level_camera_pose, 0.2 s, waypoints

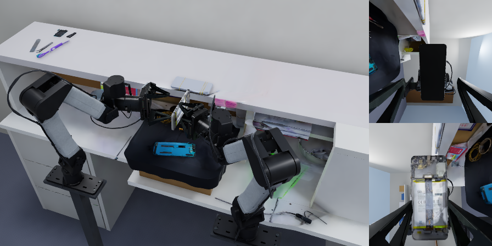R -7 774 912, -68 1 73, 0 100 -1, 69. L -65 778 956, 100 2 -9, 2 -100 1, 98. Camera 1144, 0 67 74, 100 0 0
R498694478432501573500600499069 L484695489600502491502400501098

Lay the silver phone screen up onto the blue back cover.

R498695478432502573501600497056
